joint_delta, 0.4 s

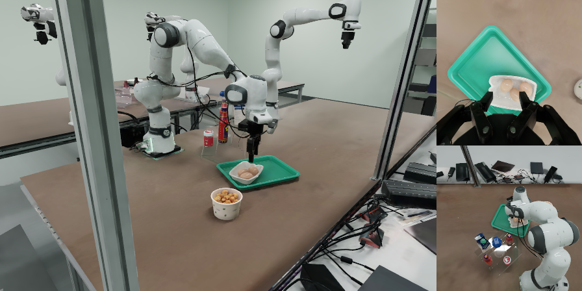R joints -7 18 19 -122 -8 139 -7, 556 123 98, -1 2 -100, 42 -91 -2, 64. Camera 1285 -834 614, -66 66 -36, 71 71 1

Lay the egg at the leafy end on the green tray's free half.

R521547483507466537530500
